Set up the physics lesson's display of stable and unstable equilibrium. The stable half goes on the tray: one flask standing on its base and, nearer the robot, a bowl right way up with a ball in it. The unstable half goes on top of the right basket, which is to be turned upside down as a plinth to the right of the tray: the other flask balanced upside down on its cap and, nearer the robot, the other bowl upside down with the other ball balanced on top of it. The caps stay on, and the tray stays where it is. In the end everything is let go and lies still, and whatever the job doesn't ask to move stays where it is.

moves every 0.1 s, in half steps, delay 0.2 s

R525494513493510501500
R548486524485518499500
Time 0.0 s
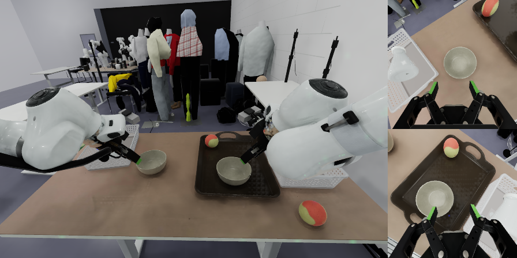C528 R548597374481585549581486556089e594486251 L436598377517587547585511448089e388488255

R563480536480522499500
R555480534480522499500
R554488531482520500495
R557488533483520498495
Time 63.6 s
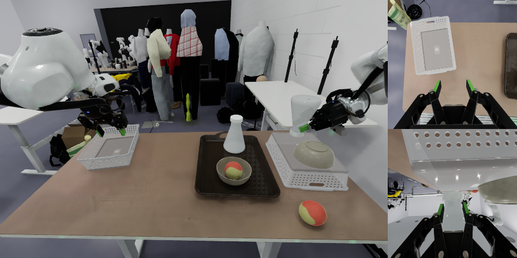C528 R607589411414551504495500400054e616514310 L423574382499593536600500502074e384488249

hold
hold
hold
hold
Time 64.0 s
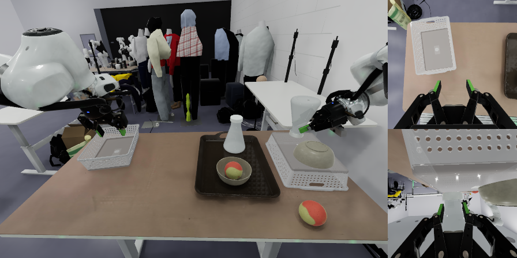C528 R607590412414551504495500400054e616515310 L423574382499593536600500502074e384488249

hold
R500506500
R500512500
R500514500
R499514502
R499512502
R499512502
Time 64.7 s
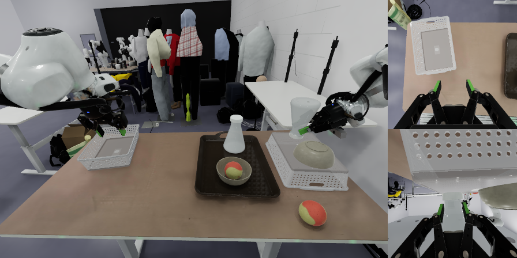C528 R607592411414550505495500400054e616515310 L423574382499593536600500502074e384488249

R499512502
R499514502
R500518500
R500500500
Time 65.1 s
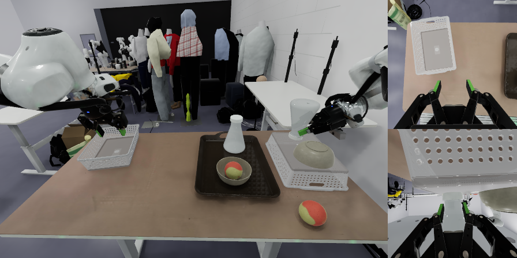C528 R607593412414550505495500400054e616515311 L423574382499593536600500502074e384488249

hold
hold
hold
R500502500500500500524
R500502500500500500524
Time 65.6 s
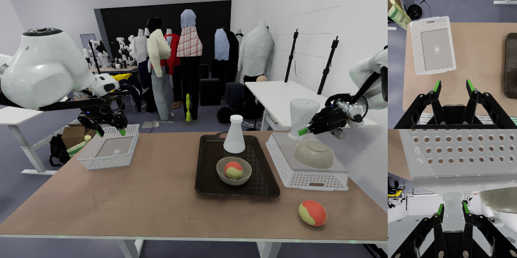C528 R607593412414550505495501400054e616515311 L423574382499593536600500502074e384488249

R500502500500500500524
R500502500500500500517
R500502500500500500508
hold
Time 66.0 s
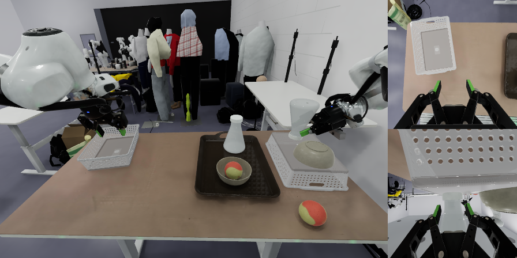C528 R607593412414550505495500400074e616515311 L423574382499593536600500502074e384488249

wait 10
R523486498
R548472497
R565460495
R564462494
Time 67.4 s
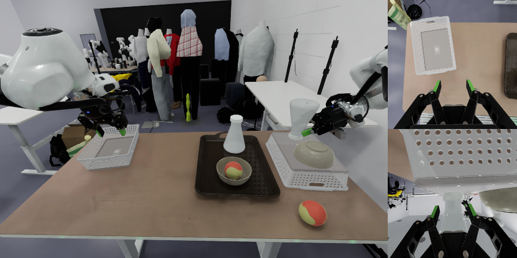C528 R610592412414550506494501400078e617516311 L423574382499593536600500502074e384488249

R555468485498496499500
R553468475499496497500
R539472453503492495500
R524480438504490491500
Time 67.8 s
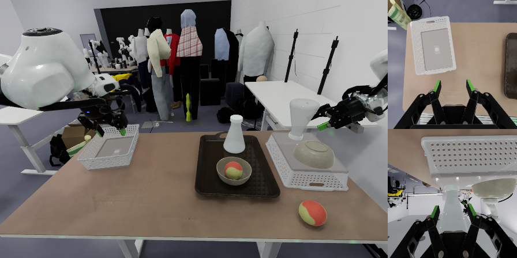C528 R623585409414550505495501400078e622517310 L423574382499593536600500502074e384488249

R505488428505490489500
R500494428505490489500
R496498427505490489500
R498498428505490489500
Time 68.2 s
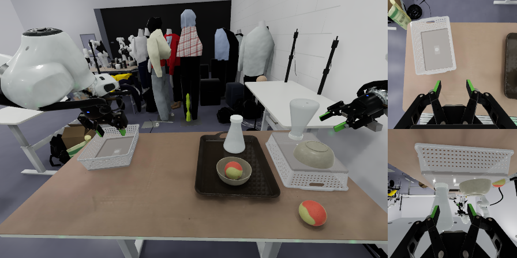C528 R627580397417555501502505400078e621511304 L423574382499593536600500502074e384488249

R497496429507490490500
R496496427507488490500
R491502428506488487500
R488504429507486486500
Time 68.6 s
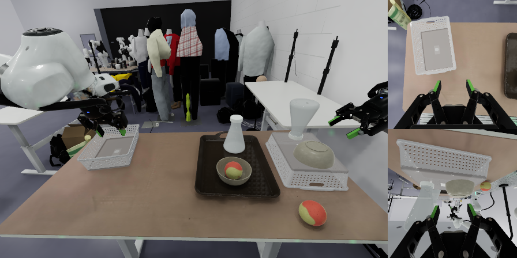C528 R627579383421561497511509401078e615501294 L423574382499593536600500502074e384488249

R481502430510484485500
R479504429510484485500
R474510431509484482500
R470512436509482482500
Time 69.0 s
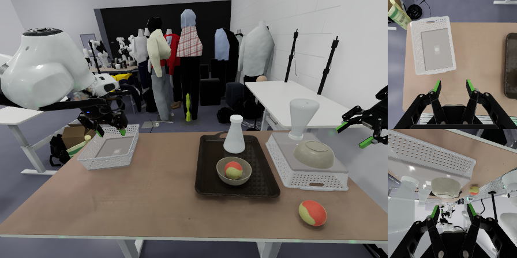C528 R624580368428569493523513404078e610494282 L423574382499593536600500502074e384488249

R463512439512480481500
R462514443512480481500
R458518445513480479500
R454520448513478479500
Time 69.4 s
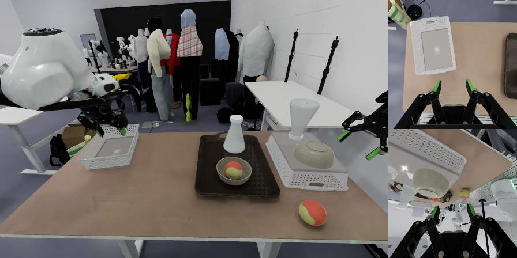C528 R618582356439578489538517409078e603488267 L423574382499593536600500502074e384488249

R452522453512478477505
R450522457512480477505
R448522461513480478500
R446522460513478479500
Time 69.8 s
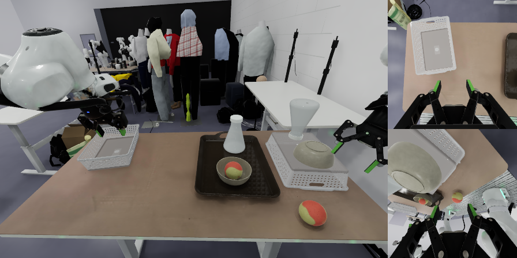C528 R608585346454588487555517419081e597486250 L423574382499593536600500502074e384488249

R447522462513478478500
R446522464513478478500
R453522465513480479500
R460518469510484485500
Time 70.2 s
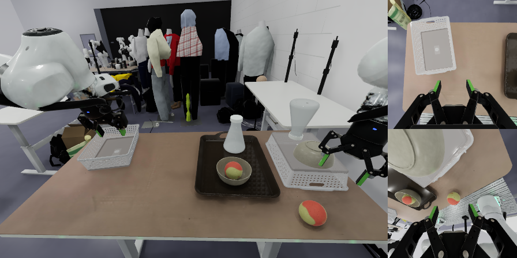C528 R597590338470595490571515431083e592488235 L423574382499593536600500502074e384488249

R471512479508488488500
R485506490504494493500
R487506491504496493500
R487506491504494493500
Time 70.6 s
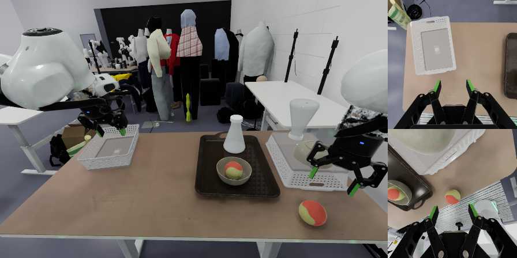C528 R589593332481598493580512441083e590491223 L423574382499593536600500502074e384488249

R482508487504494491500
R487506489504496493500
R491504491503496495500
R490504493502496496500
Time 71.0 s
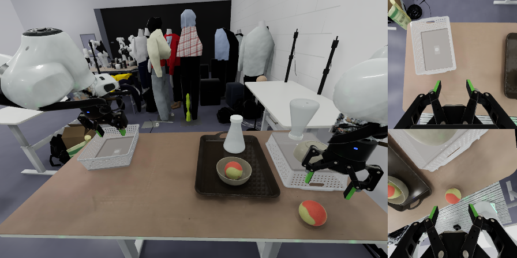C528 R586594330486599495583509445083e589493220 L423574382499593536600500502074e384488249

R488504492503496495500
R488504492504496496500
R494502495
hold
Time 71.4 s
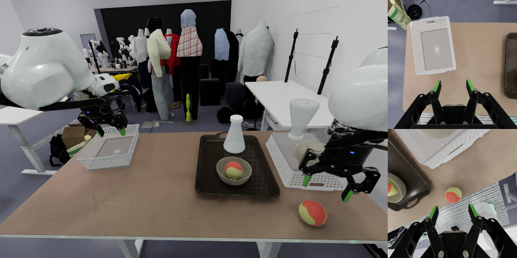C528 R583595329489599496585507448083e589494217 L423574382499593536600500502074e384488249

hold
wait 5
R499524497
R496548494
R496566496
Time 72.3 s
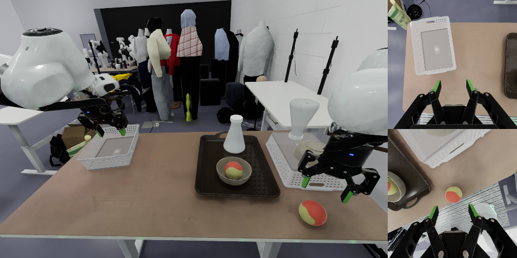C528 R583596328490599497585507448083e589495216 L423574382499593536600500502074e384488249

R492564498
R493560501
R492562498
R494554499
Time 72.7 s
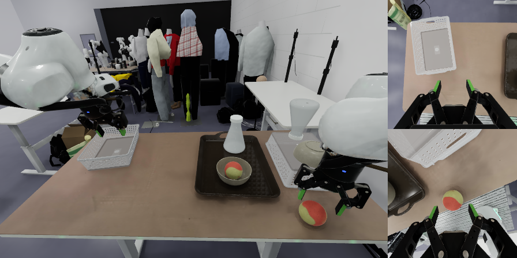C528 R582608327490599497585507448083e589492221 L423574382499593536600500502074e384488249

R494544499
R496520503502500501460
R497508501500500500460
R497498501500498500460
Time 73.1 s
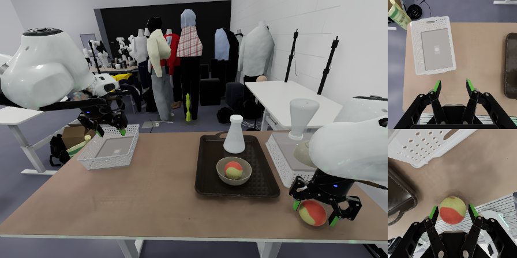C528 R581618327490599497585507448082e589490228 L423574382499593536600500502074e384488249

R498498499500498500460
R500500500500500500460
R500500500500500500460
R500500500500500500460
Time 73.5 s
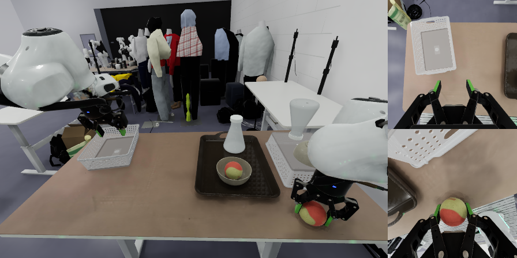C528 R581618327490599497585507448066e589490229 L423574382499593536600500502074e384488249

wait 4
R501470503505494498490
R504440506508490497490
R507408508511486496490
R510404507511484496490
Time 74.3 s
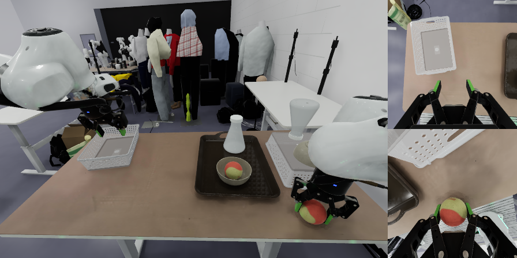C528 R581615328490600499587508451066e589491226 L423574382499593536600500502074e384488249

R514412521512482495490
R518418527512480495490e513516469
R522432536513478496490e516504490
R525440539513478496490
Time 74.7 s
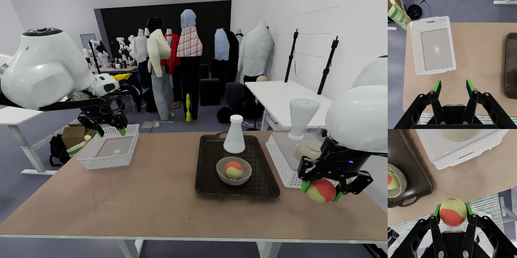C528 R583596332493599507593509463066e588497212 L423574382499593536600500502074e384488249

R525454544513480496490
R527460549513482496490
R530472555513480496490
R529476557513480496490
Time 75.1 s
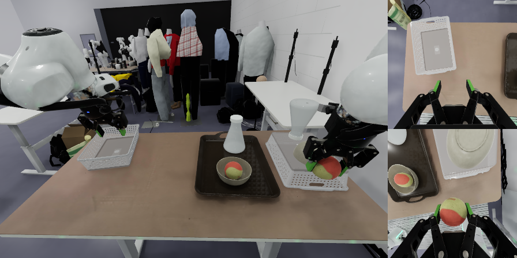C528 R587584339494599515597509478066e590497211 L423574382499593536600500502074e384488249

R529480557513480496490
R531480558513480496490
R530484560515480496490
R529486562515480496490
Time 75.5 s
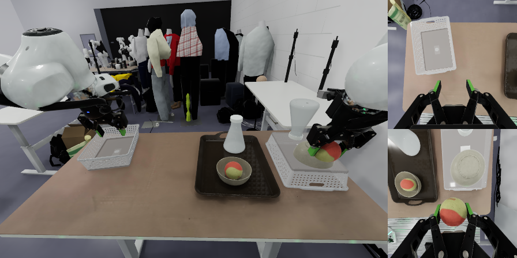C528 R594578352494597525600507495066e592494217 L423574382499593536600500502074e384488249

R530492560513482496490
R532496561511484496490
R528506556508488497490
R523512547507492499490
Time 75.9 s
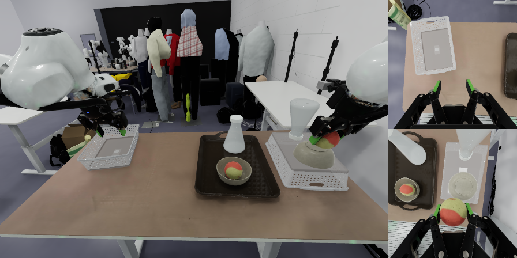C528 R600576364493594534599504510066e595491225 L423574382499593536600500502074e384488249

R513514536505492498490
R508508520
R506508514
R505510516
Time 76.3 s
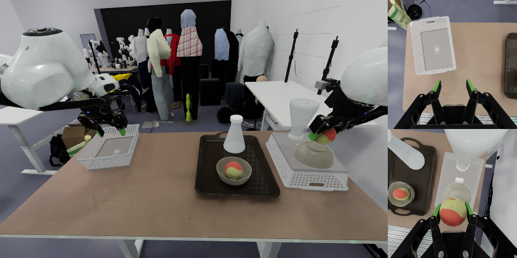C528 R604578373492592538599502516066e597488234 L423574382499593536600500502074e384488249

R507514517
R505512516
R504508513
R504506513502498501490
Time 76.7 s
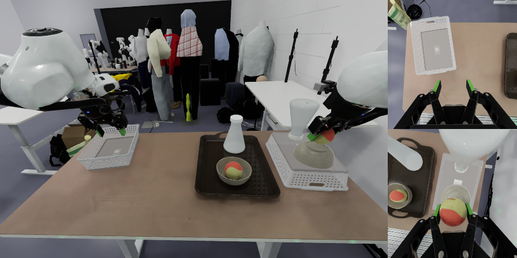C528 R606580375492592538599502516066e598487238 L423574382499593536600500502074e384488249

R504508513
R505508512
R502504505
hold
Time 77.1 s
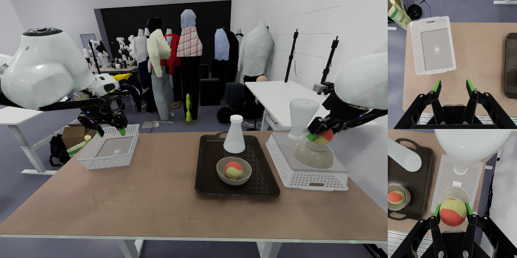C528 R607582377492592538598502517066e598487240 L423574382499593536600500502074e384488249

hold
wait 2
R499506502
R499512502
R501514503
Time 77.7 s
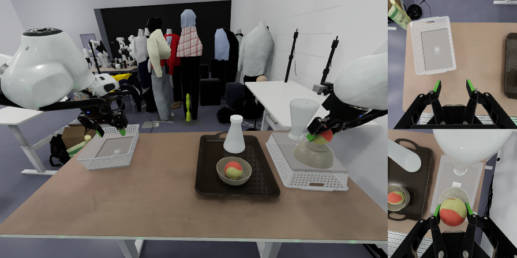C528 R607582378492592538598502517066e598487241 L423574382499593536600500502074e384488249

R501514503
R499512502
R500514500
R500512500
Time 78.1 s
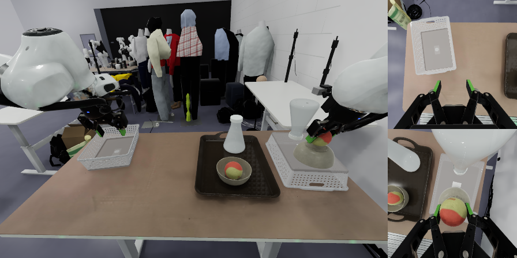C528 R607584378492592538598502517066e598487242 L423574382499593536600500502074e384488249

R502512501
R499512502
R499516502
R500500500
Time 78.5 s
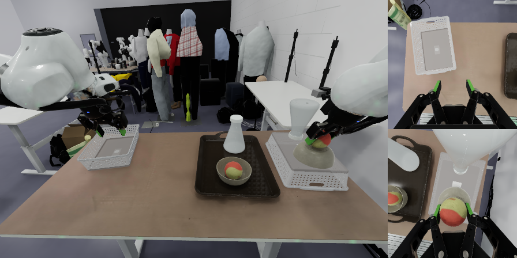C528 R607586378492592538598502517066e598487243 L423574382499593536600500502074e384488249

R500500500
hold
hold
R500502500500500500515
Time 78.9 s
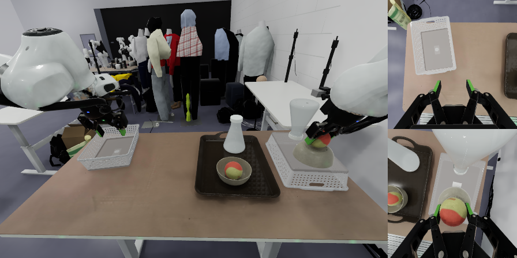C528 R607586378491592539598502517067e598487243 L423574382499593536600500502074e384488249

R500502500500500500515
R500502500500500500515
R502500501500500500510
hold
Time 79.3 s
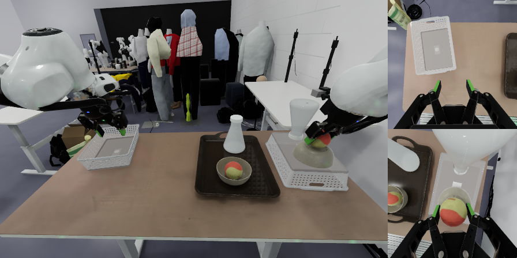C528 R607586378491592538598502517077e598487243 L423574382499593536600500502074e384488249

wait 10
R501476489
R504452479
R508430466
R511428461
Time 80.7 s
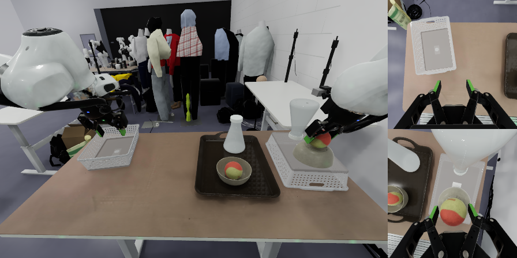C528 R607584378491592539598502518082e598487242 L423574382499593536600500502074e384488249

R515434461
R521434459
R524438456
R522442457
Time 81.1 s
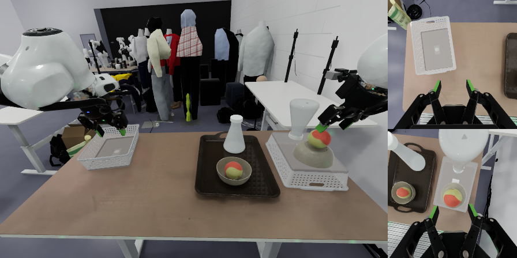C528 R610569371491592539598502518082e598489229 L423574382499593536600500502074e384488249

R513470475
R504492491
R502508501
hold
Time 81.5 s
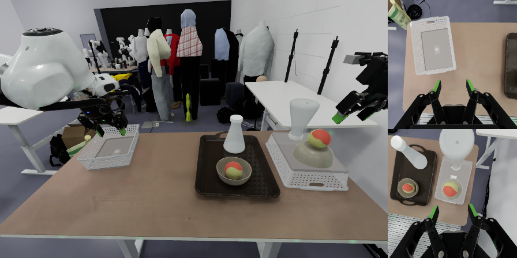C528 R613559364491592539598502517082e597492221 L423574382499593536600500502074e384488249

hold
hold
hold
hold
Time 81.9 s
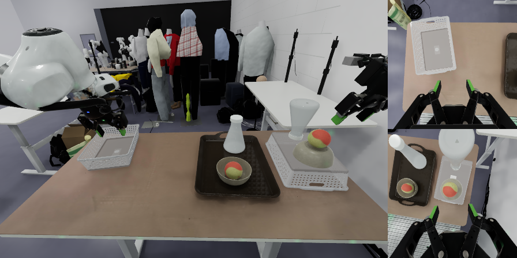C528 R613560365491592539598502517082e597492222 L423574382499593536600500502074e384488249

hold
hold
hold
hold
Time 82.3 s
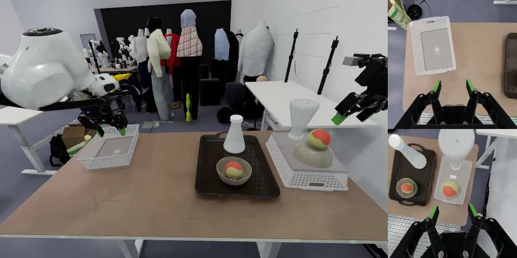C528 R613560365491592539598502517082e597492221 L423574382499593536600500502074e384488249

hold
hold
hold
hold
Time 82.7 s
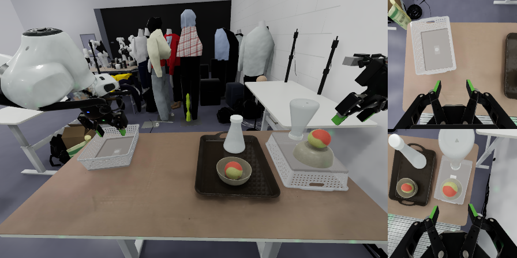C528 R613560365491592539598502517082e597492221 L423574382499593536600500502074e384488249

hold
hold
hold
hold
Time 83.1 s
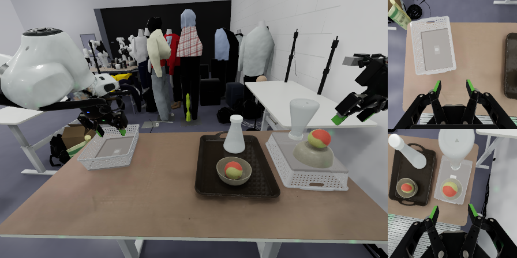C528 R613560365491592538598502517082e597492221 L423574382499593536600500502074e384488249

done
